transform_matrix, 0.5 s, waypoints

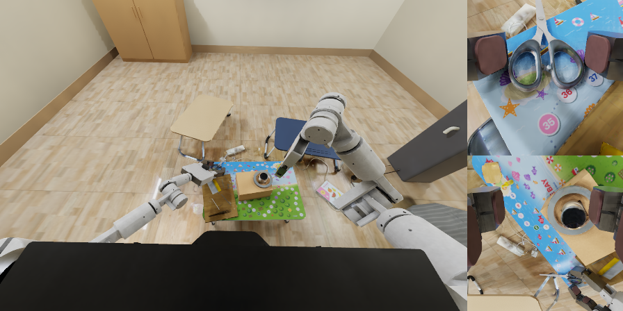R 517 -264 270, 18 0 -98, -82 55 -15, 101. L 668 103 17, 65 -44 -61, -57 -82 -1, 63. Base. Camera 65 -3 965, 59 0 -80, 2 -100 2
right matrix: -0.543 -0.820 0.183 0.517 -0.833 0.553 0.005 -0.264 -0.105 -0.150 -0.983 0.270; gripper: 0.101
left matrix: 0.499 -0.570 0.653 0.668 -0.358 -0.821 -0.444 0.103 0.789 -0.012 -0.614 0.017; gripper: 0.063
base: 0.000 0.000 0.000

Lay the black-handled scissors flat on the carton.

right matrix: -0.543 -0.819 0.183 0.517 -0.833 0.553 0.005 -0.264 -0.105 -0.150 -0.983 0.270
left matrix: 0.506 -0.555 0.660 0.579 -0.356 -0.832 -0.427 0.032 0.786 -0.019 -0.618 0.179; gripper: 0.031
